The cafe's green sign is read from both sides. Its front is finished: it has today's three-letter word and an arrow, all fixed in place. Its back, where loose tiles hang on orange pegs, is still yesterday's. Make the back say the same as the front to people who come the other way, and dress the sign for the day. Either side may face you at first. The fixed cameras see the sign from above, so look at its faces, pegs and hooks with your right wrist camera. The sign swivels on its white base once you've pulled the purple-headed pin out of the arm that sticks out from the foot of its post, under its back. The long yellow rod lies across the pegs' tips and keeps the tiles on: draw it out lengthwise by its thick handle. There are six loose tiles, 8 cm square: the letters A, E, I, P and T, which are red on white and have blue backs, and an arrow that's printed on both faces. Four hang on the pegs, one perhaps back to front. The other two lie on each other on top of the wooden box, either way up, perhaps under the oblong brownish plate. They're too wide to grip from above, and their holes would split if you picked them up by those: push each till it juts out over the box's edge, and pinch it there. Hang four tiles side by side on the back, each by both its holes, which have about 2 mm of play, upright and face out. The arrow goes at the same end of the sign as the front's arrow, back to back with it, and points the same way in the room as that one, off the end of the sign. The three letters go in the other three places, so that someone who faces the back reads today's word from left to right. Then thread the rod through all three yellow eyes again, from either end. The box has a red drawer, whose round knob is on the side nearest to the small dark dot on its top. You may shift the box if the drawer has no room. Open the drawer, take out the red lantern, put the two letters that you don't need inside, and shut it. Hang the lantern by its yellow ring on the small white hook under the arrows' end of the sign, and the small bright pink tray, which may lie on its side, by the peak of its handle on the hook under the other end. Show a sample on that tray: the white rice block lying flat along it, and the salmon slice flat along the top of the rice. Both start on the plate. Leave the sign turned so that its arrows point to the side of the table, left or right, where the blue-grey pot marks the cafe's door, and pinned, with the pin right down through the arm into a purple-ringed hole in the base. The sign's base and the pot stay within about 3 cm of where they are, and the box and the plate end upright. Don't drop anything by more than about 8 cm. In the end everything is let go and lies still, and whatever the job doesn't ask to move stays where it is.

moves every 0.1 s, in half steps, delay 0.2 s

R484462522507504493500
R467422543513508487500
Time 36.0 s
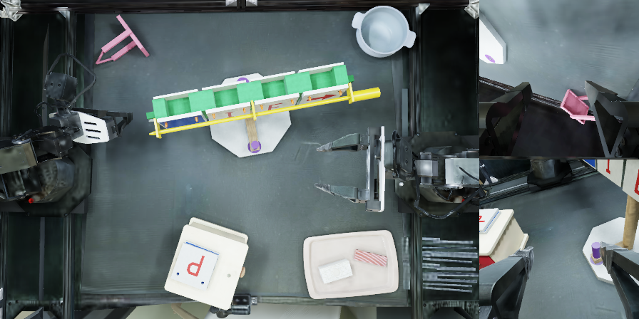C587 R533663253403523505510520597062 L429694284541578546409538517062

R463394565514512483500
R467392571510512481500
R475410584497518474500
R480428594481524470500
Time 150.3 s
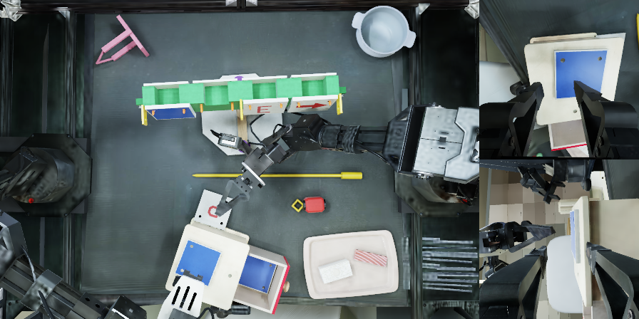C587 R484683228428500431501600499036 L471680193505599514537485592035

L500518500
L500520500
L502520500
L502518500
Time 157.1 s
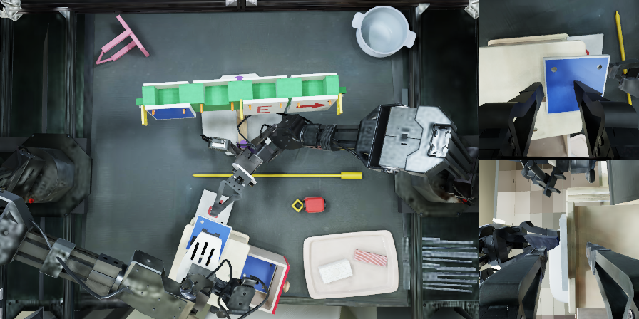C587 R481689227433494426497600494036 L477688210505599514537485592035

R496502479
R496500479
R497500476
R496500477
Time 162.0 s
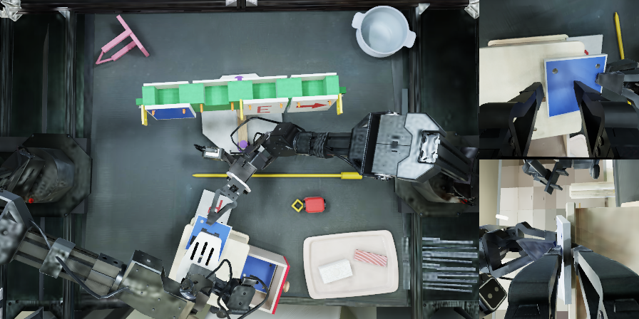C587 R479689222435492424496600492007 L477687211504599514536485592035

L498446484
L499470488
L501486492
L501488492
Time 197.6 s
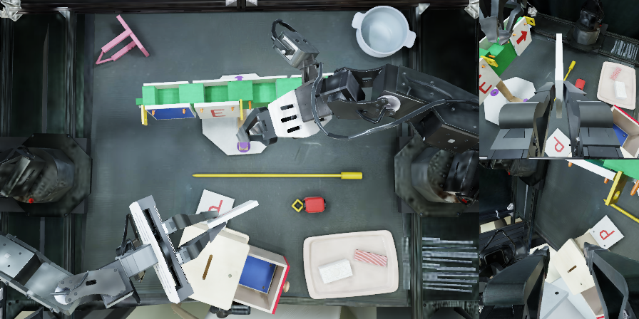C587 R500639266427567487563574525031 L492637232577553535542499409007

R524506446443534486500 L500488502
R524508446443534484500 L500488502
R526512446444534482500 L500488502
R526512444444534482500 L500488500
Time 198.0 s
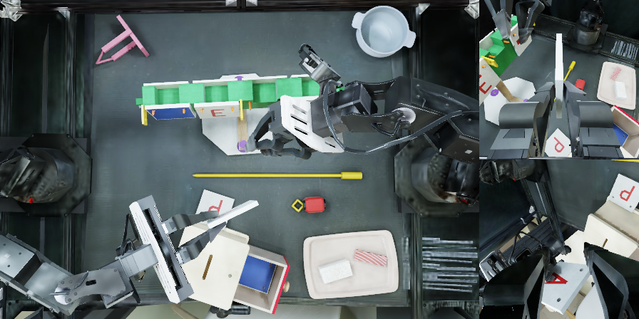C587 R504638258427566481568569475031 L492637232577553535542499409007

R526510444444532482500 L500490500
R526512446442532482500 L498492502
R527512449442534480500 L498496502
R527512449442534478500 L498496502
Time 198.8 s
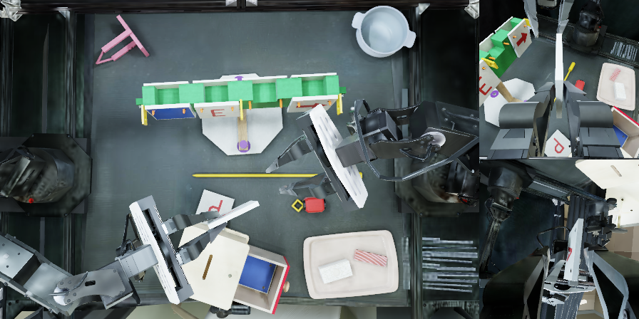C587 R512637246427562471546512412031 L492636232578553535542499409007

R506518481495496493500 L498496502
R504518482497496494500 L498496502
R504518484497498494500 L498496502
R504518484498496496500 L498496502
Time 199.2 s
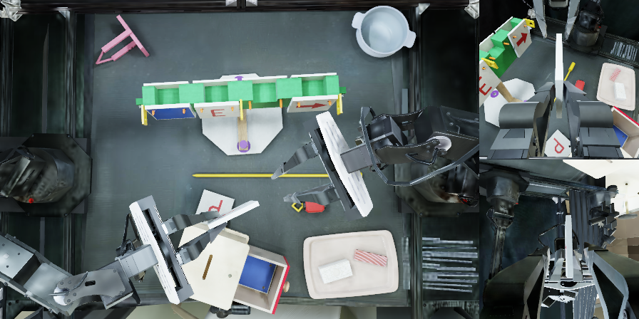C587 R513636244428562468541501409031 L492636232578553535542499409007

R504516484498496496500
R504516484498496496500
R502518484498496496500
R502516484498496496500
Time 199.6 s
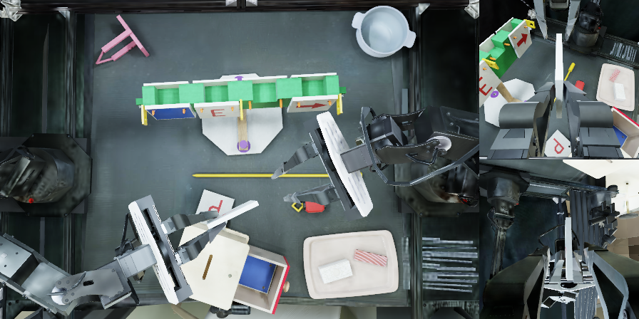C587 R513637244428562469540501408031 L492635232578552535542498409007

R504516484498496496500
R504516484498496496500
R504518484499496494500
R502518484499496494500
R502516482498496496500
R502516482498496496500
R502516484498496496500
R504518484499496494500
R504518484499496494500
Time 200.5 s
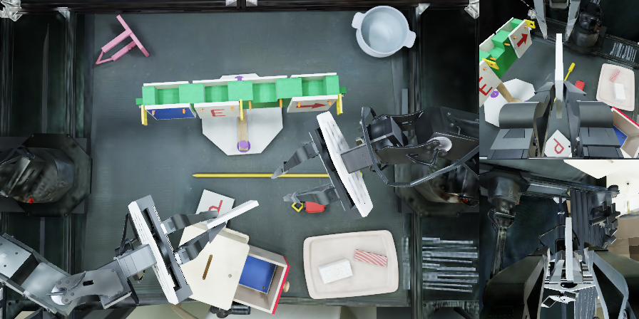C587 R513637244428562469540501408031 L492635232578552535542498409007

R504518484497496494500
R502516482496496496500
R502514484498496496500
R502516484498496496500
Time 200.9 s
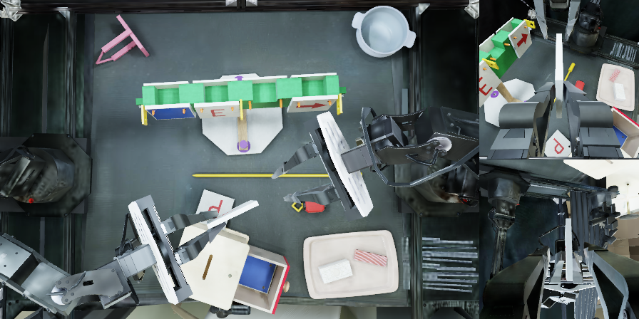C587 R513637244428562469540501408031 L492635232578552535542498409007

R502516484498496496500
R504516484498496496500
R488518479496494498500
R473516473494494499500
R463516468494494499500
R461510466496494500500
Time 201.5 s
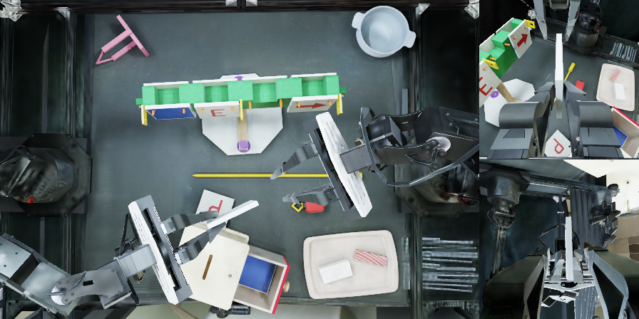C587 R513636243427561469540501408031 L492635232578552535542498409007

R473506471498494500500
R477506473
R478504476
R481504474
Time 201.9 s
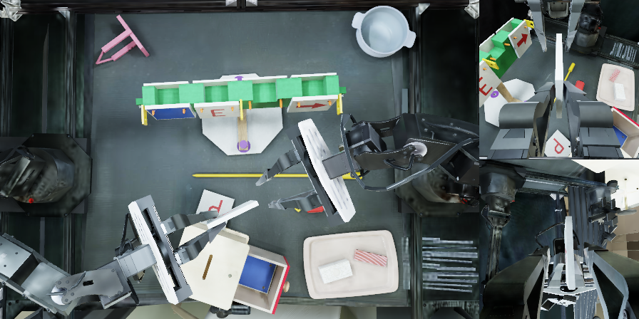C587 R507638241427560466541499409031 L492635232578552535542498409007

R488504477
R488506479
R484504478
R482506478
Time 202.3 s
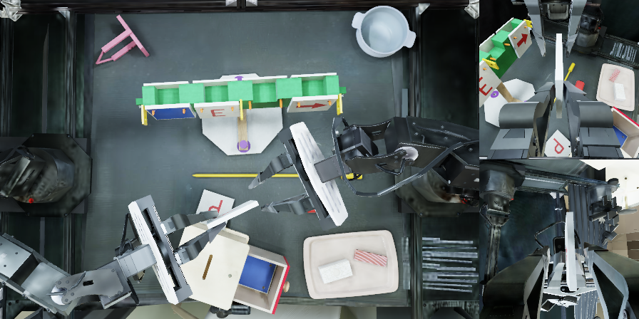C587 R504637240427560466541499409031 L492635232578552535542498409007

R484504476
R490506479
R496506481
R498506482
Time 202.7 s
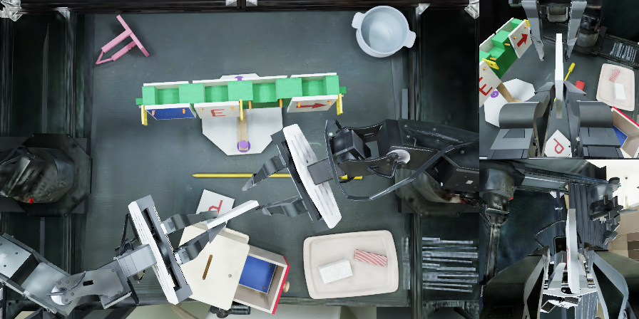C587 R502637239427560466541499409031 L492635232578552535542498409007

R498506482
R498506482
R498506484
R498508482
R498508482
R498508482
R500508482
R500508484
R499506486
R499506490
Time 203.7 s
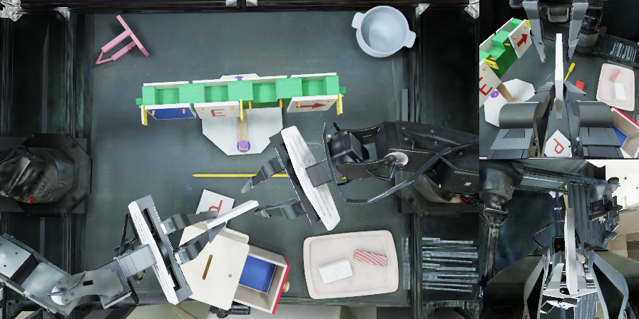C587 R501637238428560466542499409031 L492635232578552535542498409007

R499506490
R499506490
R499504488
R499504490
R499504490
R501502494
R501502494
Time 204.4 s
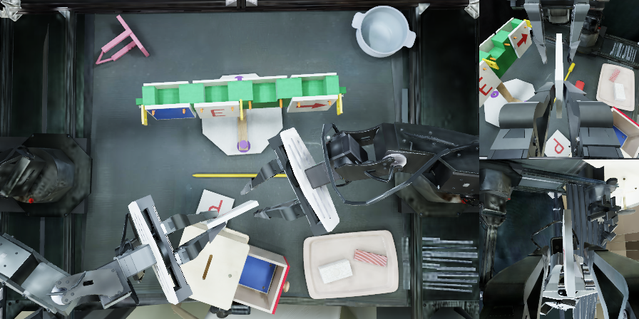C587 R501638237428560465542499409031 L492635232578552535542498409007

R501502494
R501502494
R501502494
R501502494
R499502494
R498502496
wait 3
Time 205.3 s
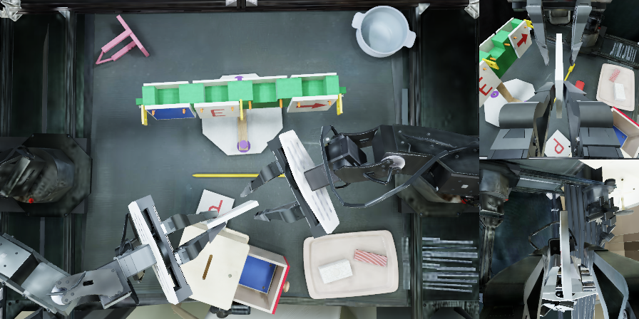C587 R501638236429560465543498410031 L492635232578552535542498409007

R500498500500500500469
R500498500500500502469
R500498500500500502483
R502500500500500500494
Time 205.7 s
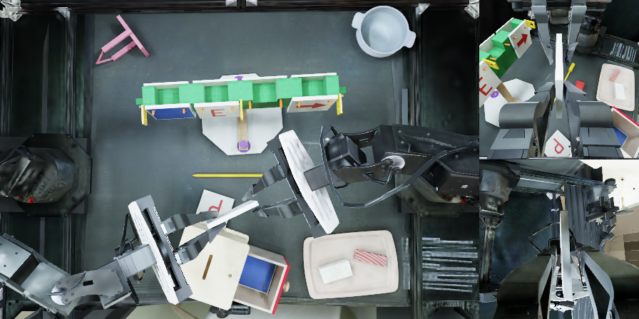C587 R501638236429560465543498410012 L492635232578552535542498409007

R500500500500500500494
R502500500500500500494
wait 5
L500500500500500500526
L500500500500500500526
L502498500500500500520
hold
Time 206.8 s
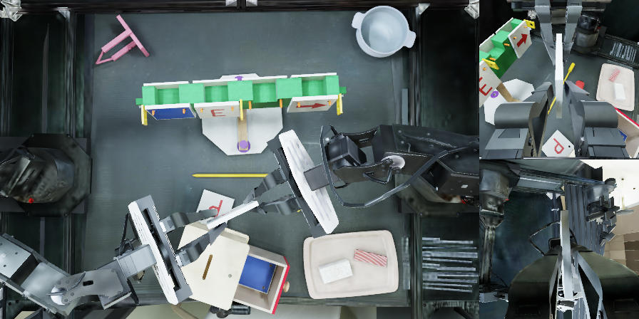C587 R501638236428560465543498410007 L492635232578552534541498409021

L473496487
L447492472
L433498469486494501500
L434506475472488499500
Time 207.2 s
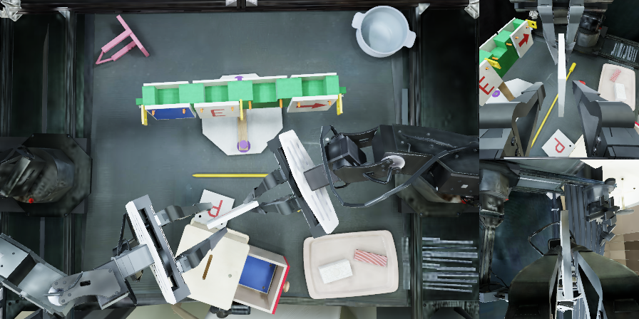C587 R501638236428560465543498410007 L490634232578552535542498409032

L441514490456476501500
L444520496443470502500
R503502510521486508494 L444524496439466504500
R504506519545472517494 L444524494439466504500
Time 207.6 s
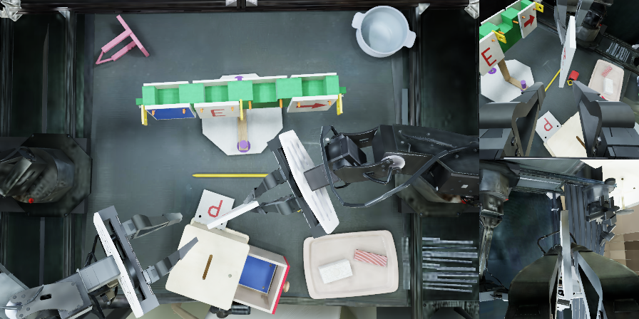C587 R501638236428560465543498410007 L479634229575558532551480417032

R505506527556464520494 L443526492439464506500
R505508533558464520494 L443526492441462508500
R504506535558464520494 L441526492443460510500
R506506535558462520494 L441528492442460512500
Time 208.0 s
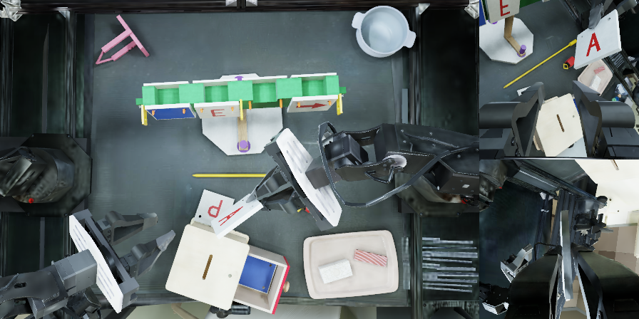C587 R502638238429562467556521420007 L470636229568568525566456440032

R506506535558462518494 L438528494444458512500
R506508535561462516494 L436526493446454515500
R506508535561462516494 L436526493448452517500
R507506533561460516494 L434526493450452519500
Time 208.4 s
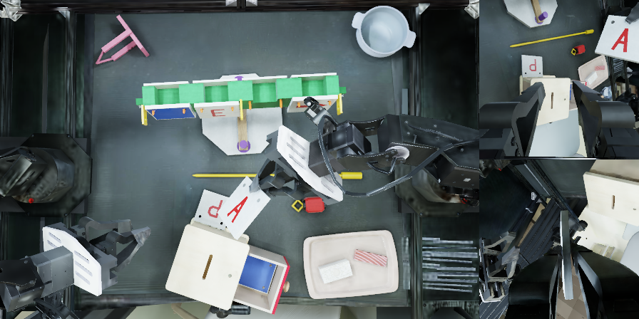C587 R503640243428564472569557455007 L458639228558580514581444483032

R506506537559460514494 L433526491452450521500
R506506537559460514494 L433526491453450523500
R506506537559460512494 L431526489455448526500
R506506535561460512494 L431524489457448526500
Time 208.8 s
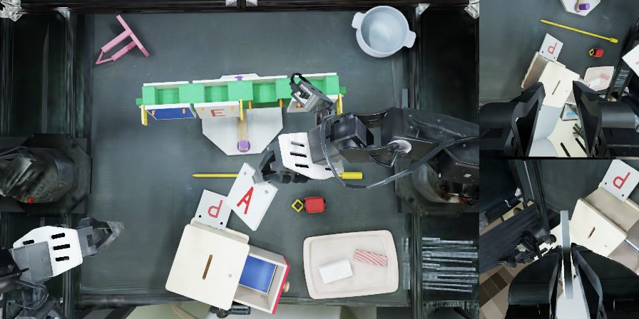C587 R504641248429566477568573499007 L446641228547588503585453526032

R506504535561458512494 L427524488461448528500
R506504535561458512494 L427524486462446532500
R508506539559460510494 L425522486466446535500
R508504537559458508494 L425522486468446537500
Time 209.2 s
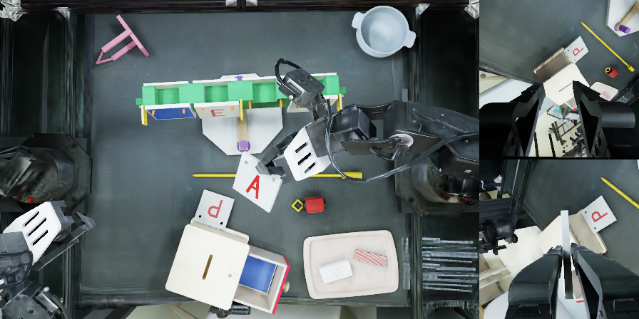C587 R505643253429568482556570545007 L433644226535593493574477563032

R506504537559458508494 L451518489481466526500
R506504537558458506494 L479514492493486513500
R506504537558458506494 L494512495499498506500
R508504537558458506494 L498512496
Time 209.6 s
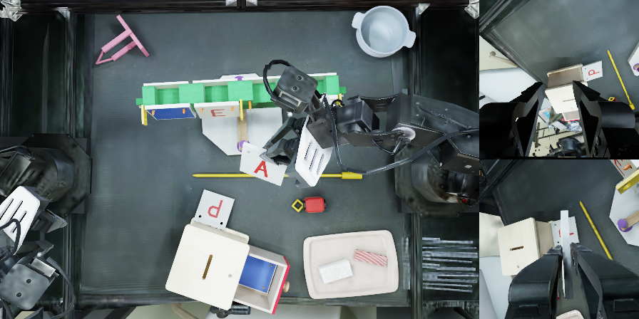C587 R507644258430570487537552577007 L423645225524596485556499583032

R508504537558458504494 L501512494
R508506537556458502494 L501512494
R504518535540470502494 L501512494
R500530534522484500494 L503510494
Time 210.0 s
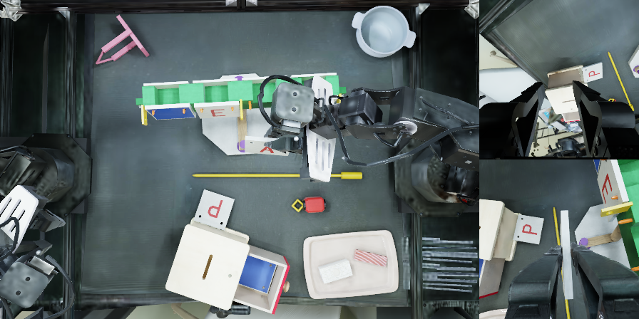C587 R508645264430571493506515599007 L422645225523596485555500584032

R496542536508496501494 L503510494
R495550534 L501510494
R496536524 L501510494
R497520514 L501510494
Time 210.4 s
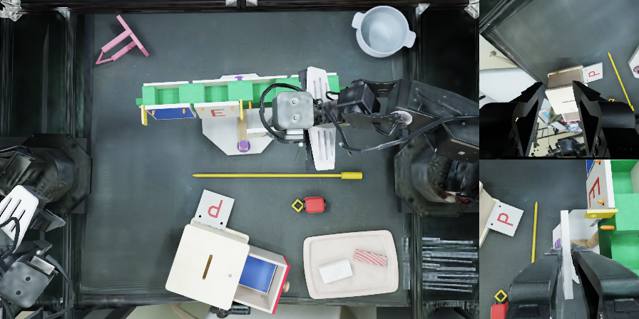C587 R509648268430572495494500600007 L422646225523596485555500584032

R497508508 L503510494
R495506506 L503510494
R497506508 L503508494
R497506508 L503508494
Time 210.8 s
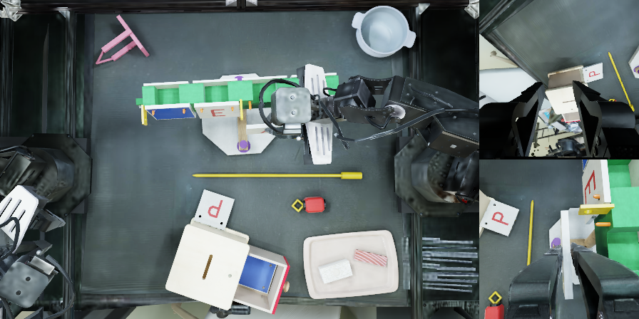C587 R509652271430571495494501600007 L422646225523596485555500584032

R497506506 L503510494
R497506508 L502510496
R497506506 L502508496
R497502506 L503508494
R497502506 L503508494
R497504506 L503508494
R497502506 L502508496
R500502504 L502508496
L502508496
L503508494
L503508494
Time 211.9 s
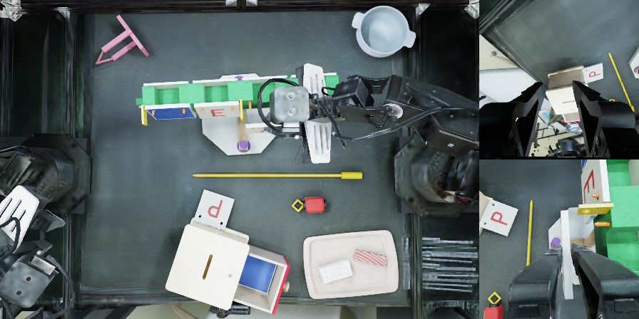C587 R508653271430572495494501600007 L422646225523596485555500584032

L502506496
L502506496
L502506496
L502506496
L502506498
L502506498
L500504498
L500502498
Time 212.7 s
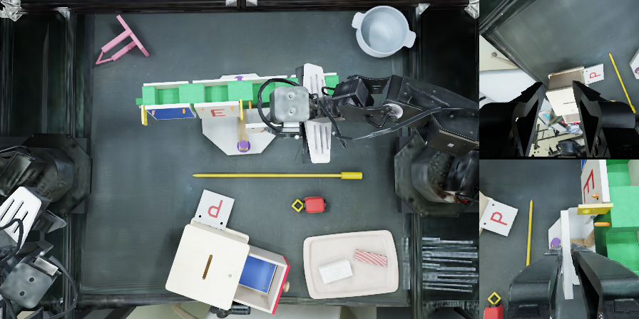C587 R508653271430572495494501600007 L422646225522596485555501583032

R499500510 L500502498
R500500518502502500494 L502502498
R498502518
R497500514 L500502498
R495498514 L500502498
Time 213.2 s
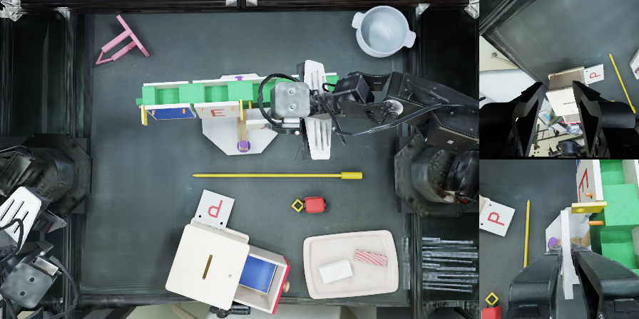C587 R509653273430572496496501600007 L422646225522596485555501583032

R494494516
R492492517
R490490515
R491492509
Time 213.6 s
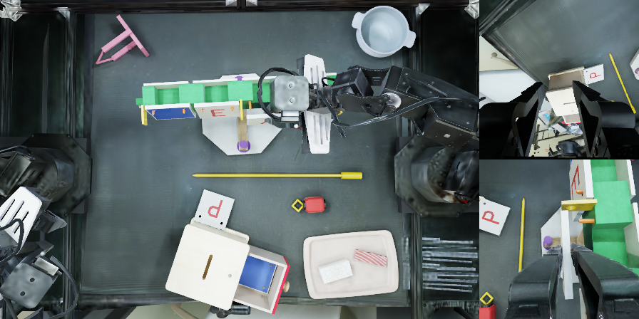C587 R509654276431572497496500600007 L422646225522597485555501583032

R493490505
R494490501
R494490499
R494492499
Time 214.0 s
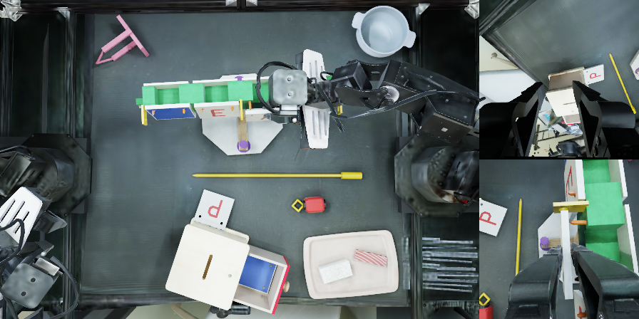C587 R508654277431572497496501600007 L422647225521597485555501584032

R494490499
R494492499
R494490499
R494490499
R494490499
R494490499
R494490499
R496494500
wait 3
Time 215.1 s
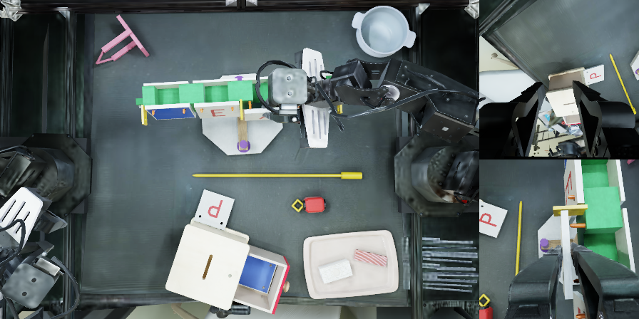C587 R508653277430572497496500600007 L422647225521597485555501584032

R498500500
R498500504
R500500504
R499500506
R499502506
R500504504
R500504504
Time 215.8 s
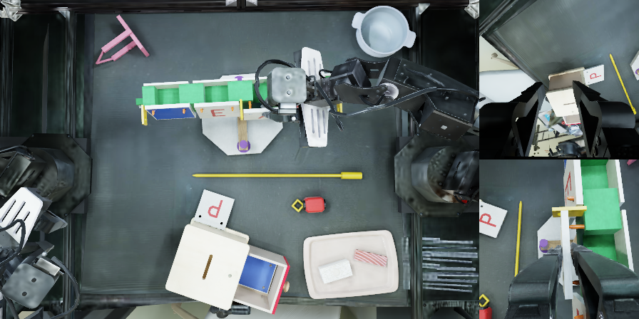C587 R507653278430572496495500600007 L422647225521597485555501584032

R500504504
R501504506
R501504508
R501504510
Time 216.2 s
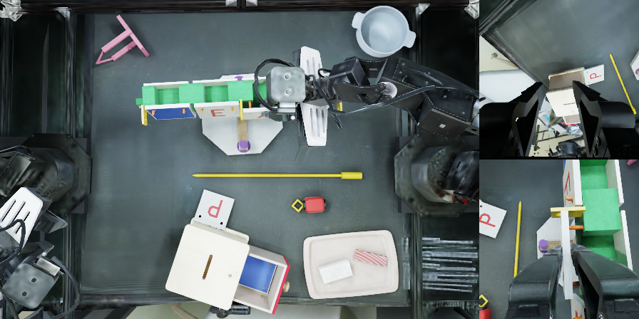C587 R507653278430572496495500600007 L422647225521597485555501584032

R501502510
R501500508
hold
hold
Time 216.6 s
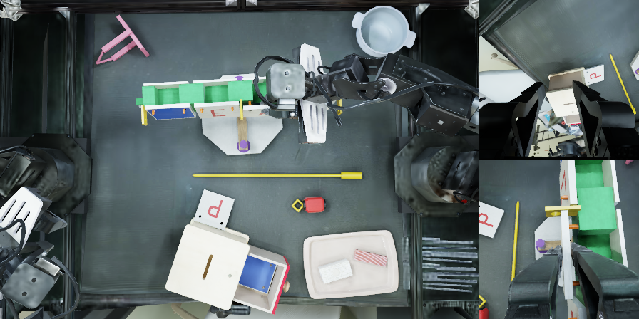C587 R507654279430572497495500600007 L422647225521597485555501584032

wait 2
R500500504
R499500508
R499500510
R501500512
R501500508
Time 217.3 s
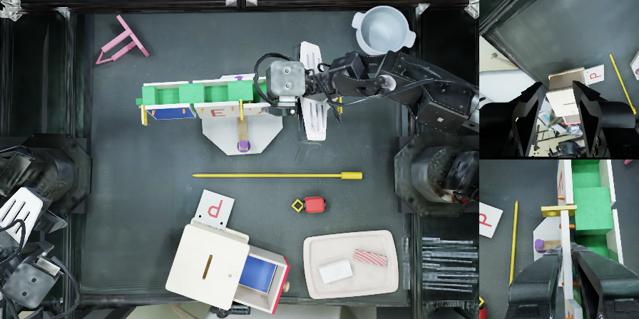C587 R507654280430572497495500600007 L422647225521597485555501584032

hold
R500500500500498502526
R498500498500498502526
R500502500500500500519
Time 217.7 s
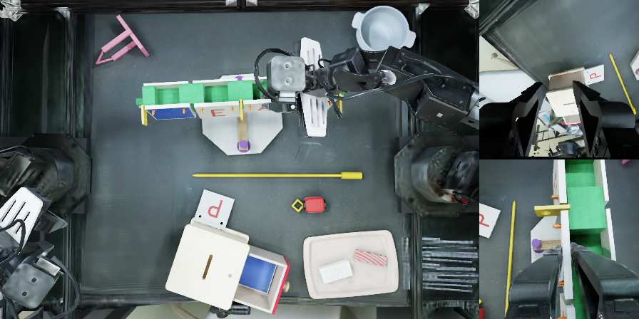C587 R507654282430571497495500600010 L422647225521597485555501584032

hold
R500504500
hold
hold
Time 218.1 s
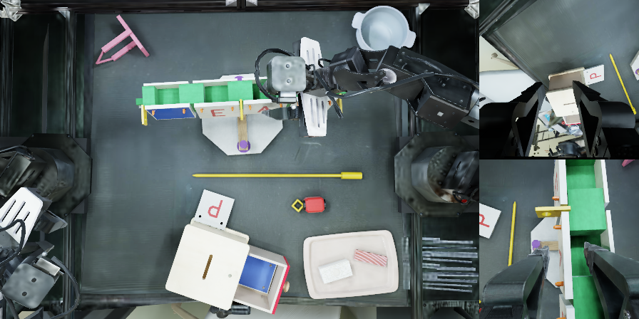C587 R507654282430571496495500600031 L422647225521597485555501584032

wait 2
R512480499
R524458500
R546444503498500502500
R562442504
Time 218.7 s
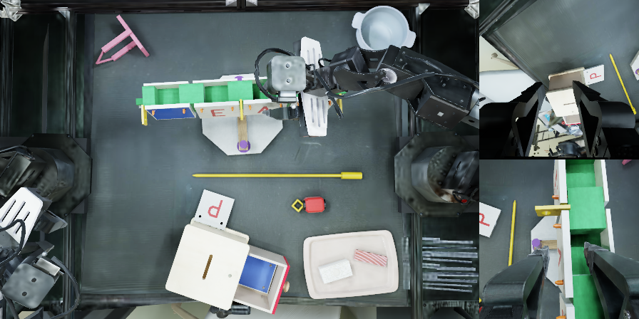C587 R508653282430572496495500600031 L422647225521597485555501584032

R594454508496500500500
R618466508494498499500
R614490506494500497500
R598506502
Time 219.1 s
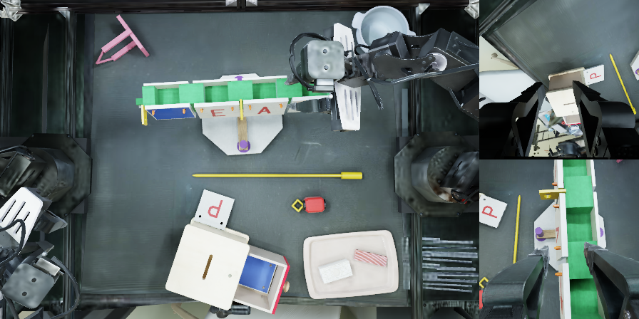C587 R520643283430571495494501600031 L422647225521597485555501584032

R547532493
R507550491
R491542491
R493528489
